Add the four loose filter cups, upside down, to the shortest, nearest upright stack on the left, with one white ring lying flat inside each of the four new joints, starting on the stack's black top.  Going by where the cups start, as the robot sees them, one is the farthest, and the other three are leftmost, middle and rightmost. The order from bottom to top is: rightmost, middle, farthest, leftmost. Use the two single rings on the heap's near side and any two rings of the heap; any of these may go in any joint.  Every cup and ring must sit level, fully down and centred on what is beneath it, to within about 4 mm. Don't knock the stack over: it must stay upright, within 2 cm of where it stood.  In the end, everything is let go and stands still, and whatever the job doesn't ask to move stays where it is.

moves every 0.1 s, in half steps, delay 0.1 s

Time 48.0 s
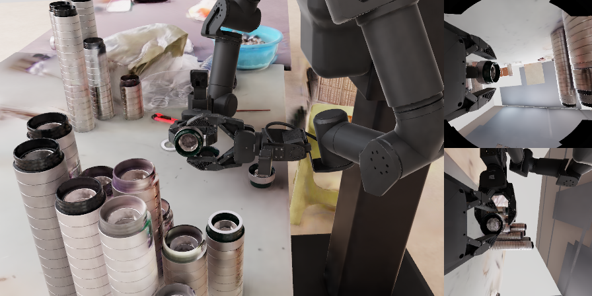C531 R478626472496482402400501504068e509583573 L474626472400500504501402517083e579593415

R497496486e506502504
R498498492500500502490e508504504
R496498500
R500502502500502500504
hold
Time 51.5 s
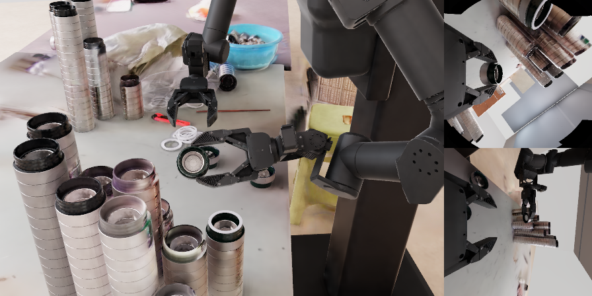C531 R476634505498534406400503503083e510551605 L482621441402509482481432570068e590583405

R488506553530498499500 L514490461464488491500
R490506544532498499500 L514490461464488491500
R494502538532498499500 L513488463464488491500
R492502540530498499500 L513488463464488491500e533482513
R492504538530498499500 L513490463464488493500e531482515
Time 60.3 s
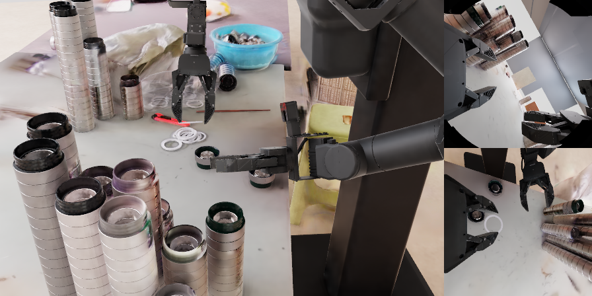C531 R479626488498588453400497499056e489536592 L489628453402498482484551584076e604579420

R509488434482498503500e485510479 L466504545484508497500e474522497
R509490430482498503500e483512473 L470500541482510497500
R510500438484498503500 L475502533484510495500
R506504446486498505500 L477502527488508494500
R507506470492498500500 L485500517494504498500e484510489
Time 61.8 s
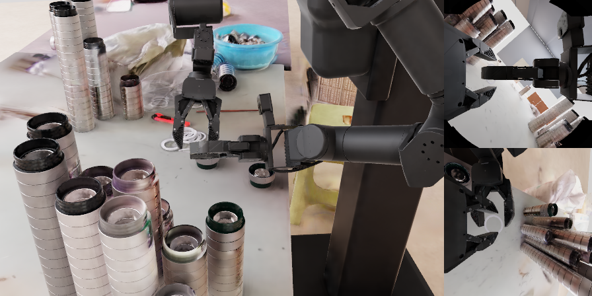C531 R481630464495577436400492498056e485546583 L477628465400500490492564576076e594586420

R500504496
Le494502492
Le494502492
hold
hold
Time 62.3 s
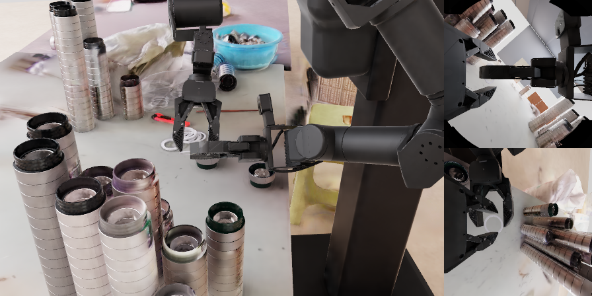C531 R481631464495577436400492498056e485547582 L477629466400500490493564576076e593586419

hold
L500500500500500500474
L500500500500500500474
L500500500500500500479
L500500500500500500492
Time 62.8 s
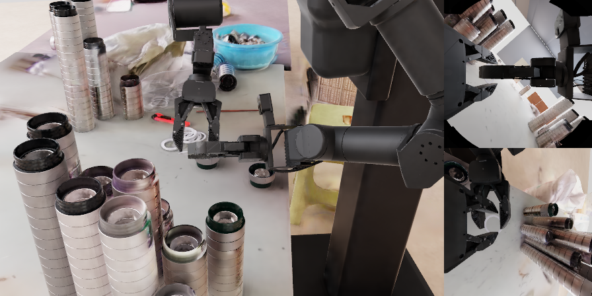C531 R481631464495577436400492498056e485547582 L477629466400500490493564576056e593586419

L500500500500500500494
L500500500500500500494
R500500500500500500529 L500500500500500500495
R500498502500500500529 L500500500500500500505
R503478518500500500523 L509504472504498500500
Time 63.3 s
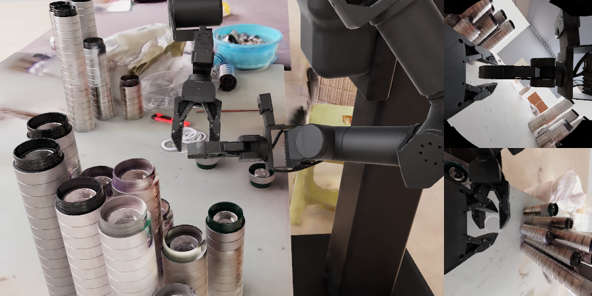C531 R481631463495577436400492498076e485546583 L477629466400500491493564576056e594586417

R503458534500500500508 L516506443508494502500
R498466554508500500500 L521498427514490503500
R499482564514502499500 L523488429520490505500
R500490554514502499500 L520486441518492505500
R502500546514502499500 L516476445518490505500
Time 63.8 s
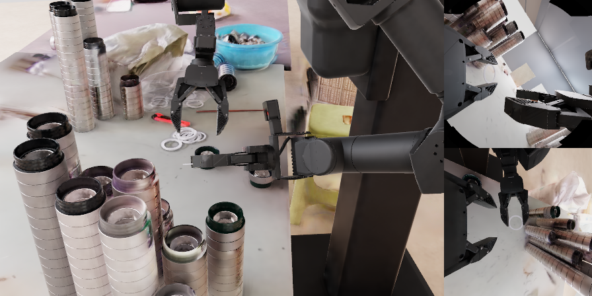C531 R483625475496581442400494498084e487540589 L481627450401498484485552584056e596582411

R502508546514502499500 L516462445520488507500
R502512542514502499500 L516462453518490505500
R502518544518504499500 L516462455520488505500
R504522548520504497500 L516458453526486507500
R506526550522502497500 L516458451528486509500
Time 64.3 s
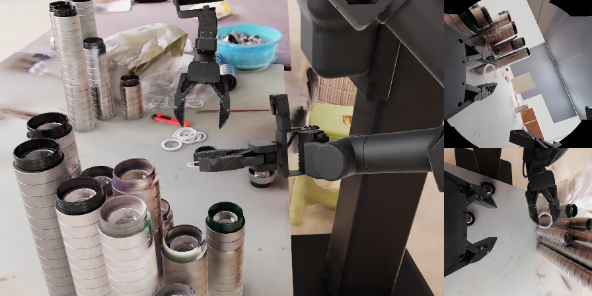C531 R484629487496589454400495499084e487538590 L485617438404497472473533590056e600577407

R504530552522504499500 L516460449528484509500
R504530548522504499500 L518466447528484509500
R506532548522502497500e485494481 L518470447530484509500
R506536546522502497500 L520482443528486507500
R504540550524502497500 L520490441524488507500
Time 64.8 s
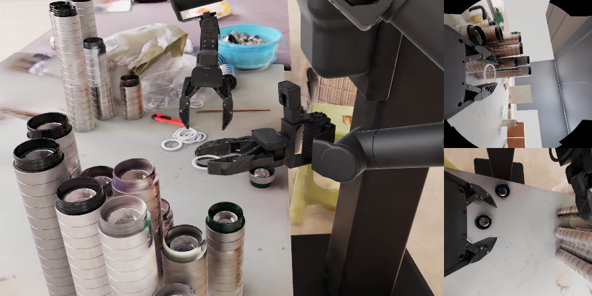C531 R485637499497596472400497501084e485538586 L488609425409499459459506591056e603572404

R506544548524504497500 L521496435512492504500
R508546546522504497500 L521500433e511468472
R510544538522502495500 L519502435
R507538532522502495500 L520502443
R503524516514502497500 L513500465
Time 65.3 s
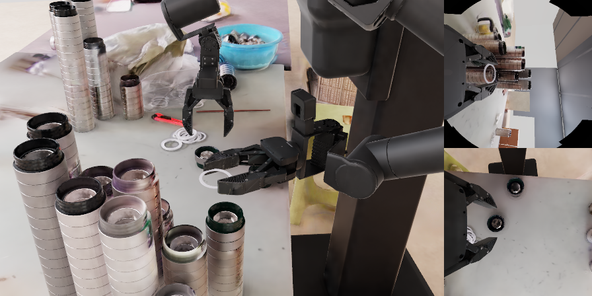C531 R487648509499600492400499504084e482541579 L493609409411500455455499589056e604566398

R502522512512502500500 L511502474
R502522512512502500500 L511502472
R504522510510500498500 L509502472
R502520508506500498500 L507502478
R502518504 L507500482
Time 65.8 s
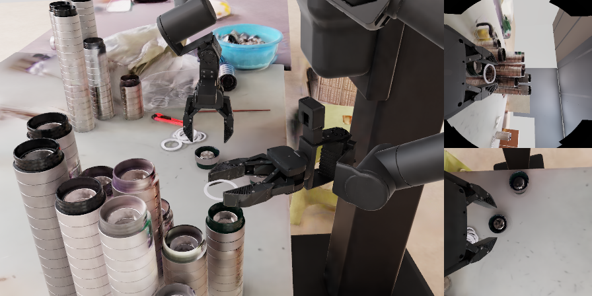C531 R487653511500600499400500505084e480544573 L495609403411500455455500589056e604562393

R502516504 L507500484
R502514502 L507502486
R502514502 L505502486
R502514502 L505502484
R500510502 L506500488
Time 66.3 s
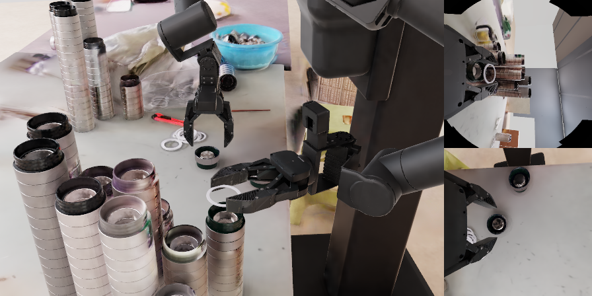C531 R487656511500600500400500505084e480546572 L496609399411500455455500589056e604561391

R500504502 L504500496
R500502500
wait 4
R500506500 L500506498
R502514498 L500510498
R502520500 L500514498
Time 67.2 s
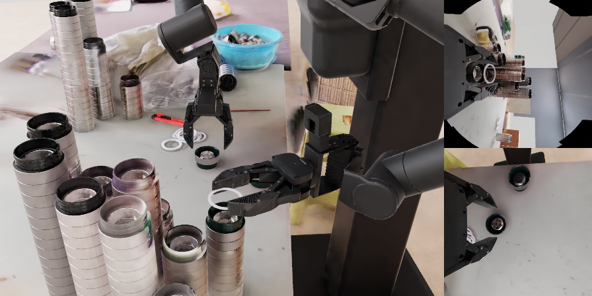C531 R487658511500600500400500505084e480547572 L496610399410500456456501590056e604560391

R502520500 L500516500
R502518500 L500514502
R502510500 L498508502
R502510502 L498508500
R500512500 L498510500
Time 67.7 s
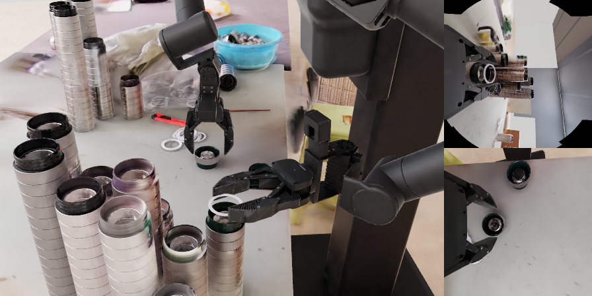C531 R487662511500600500400500505084e481549571 L496613398410500456456500590056e603562392

R502514500 L500512500
R502512500 L500510502
R502508500 L500506502
hold
hold
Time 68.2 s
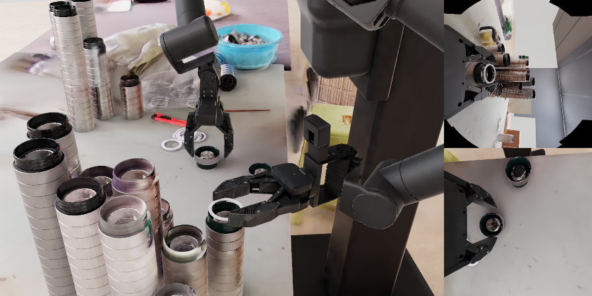C531 R487664511500600500400500505084e481550570 L497615398411500455455500589056e603564393

hold
R500500500500500500477 L498500500500500500514
R500500500500500500477 L498500500500500500512
R500500500500500500482 L500500500500500500510
R500500500500500500493
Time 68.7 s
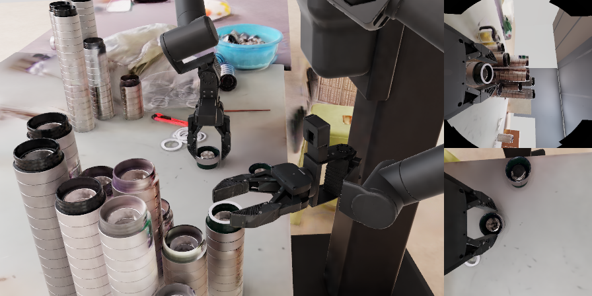C531 R487664511500600500400500505068e481550570 L496614399411500455455500589067e603564393

R500500500500500500493
R500500500500500500493
R500474500 L527500513500500500516
R500450500 L553500526500500500516
R492460498 L545506518502500498512
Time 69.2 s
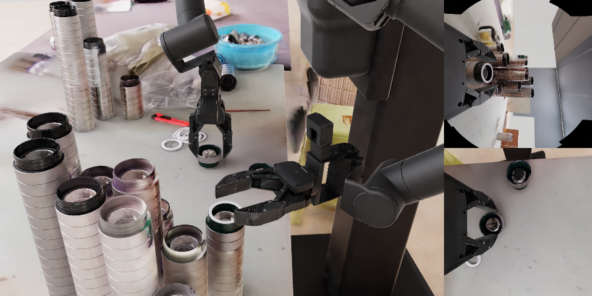C531 R488660511501600500400501505068e481548572 L501614401410499456456500590078e604563395

R490456496492500502490 L531508531512502500505
R494440496484500501490 L530506553520506505500
R490448494486500503490 L526508547516504503500
R483458485478500503490 L498512542518504503500
R485460473464500501490 L474510551524506507500
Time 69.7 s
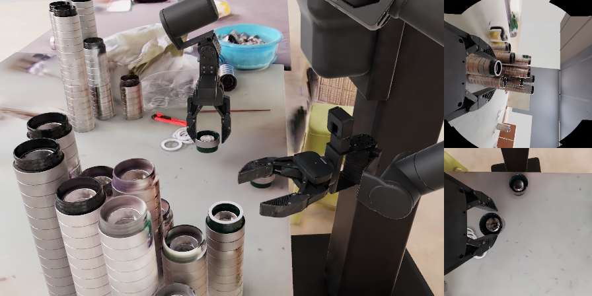C531 R487650509501599488400501504068e484541582 L506616411409503459459487590083e607565399

R481460475460502502490 L464510559528508507500
R487470478462500502490 L460510558528508507500
R489476478462500502490 L458510556528508509500e481536523
R491478480462502500490 L458510554528508509500e481538525
R493482480462502500490 L464510545528508507500
